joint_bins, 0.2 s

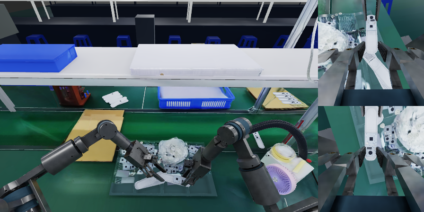R joints 130 -86 -112 -91 32 116 -42, 374 -118 102, 8 24 -97, 97 -25 2, 28. L joints -120 -87 141 -83 -59 75 56, 401 -16 92, -17 -65 -75, -97 25 0, 35. Torso joints 28. Base. Camera 49 2 797, 78 0 -63, 0 -100 0

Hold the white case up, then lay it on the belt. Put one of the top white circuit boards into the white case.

128 128 128 128 128 128 128 52 128 128 128 128 128 128 128 40 128 128 128 128
